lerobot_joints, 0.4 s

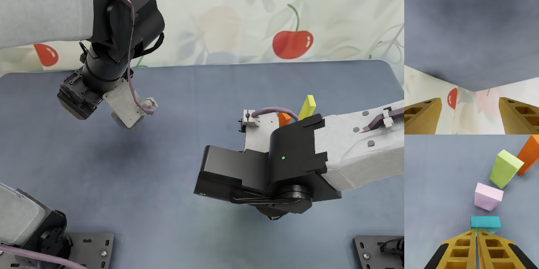R joints 80 97 53 -38 40 78, 156 -32 63, 65 0 -76, -1 -100 -1, 0. L joints -29 86 60 -64 -32 92, 264 269 126, 27 47 -84, -86 50 0, 61. Camera -101 58 537, 56 0 -83, 1 -100 1
{"right_j1.pos": 80.1, "right_j2.pos": 97.1, "right_j3.pos": 53.2, "right_j4.pos": -37.9, "right_j5.pos": 40.3, "right_j6.pos": 77.5, "right_grip.pos": 0, "left_j1.pos": -28.7, "left_j2.pos": 85.9, "left_j3.pos": 60.4, "left_j4.pos": -63.9, "left_j5.pos": -32.4, "left_j6.pos": 91.9, "left_grip.pos": 65}

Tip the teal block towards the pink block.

{"right_j1.pos": 77.7, "right_j2.pos": 96.0, "right_j3.pos": 51.8, "right_j4.pos": -36.2, "right_j5.pos": 39.9, "right_j6.pos": 75.0, "right_grip.pos": 0, "left_j1.pos": -28.7, "left_j2.pos": 85.9, "left_j3.pos": 60.4, "left_j4.pos": -63.9, "left_j5.pos": -32.4, "left_j6.pos": 91.9, "left_grip.pos": 65}
